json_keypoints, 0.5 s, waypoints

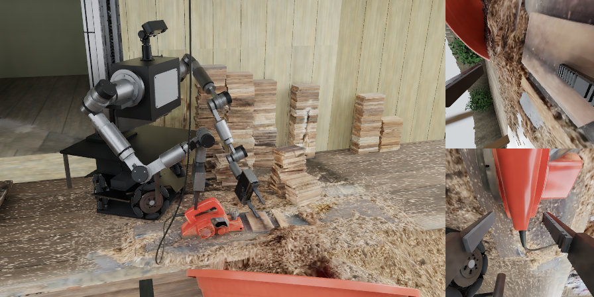R 302 -197 140, -11 -5 -99, 45 -89 -1, 60. L 537 -21 66, 67 -58 -47, -35 31 -88, 91. Camera 942 -1615 951, -32 88 -34, 94 34 0
{"right": {"points": [315.6, -190.9, 259.5, 284.3, -161.5, 140.6, 320.4, -232.5, 140.2]}, "left": {"points": [457.2, 49.1, 122.0, 517.7, -3.5, 16.8, 557.0, -37.5, 115.3]}}

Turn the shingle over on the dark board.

{"right": {"points": [315.7, -190.9, 259.5, 284.4, -161.6, 140.6, 320.4, -232.4, 140.2]}, "left": {"points": [443.5, 71.8, 122.0, 503.3, 20.2, 15.7, 543.1, -15.1, 114.3]}}
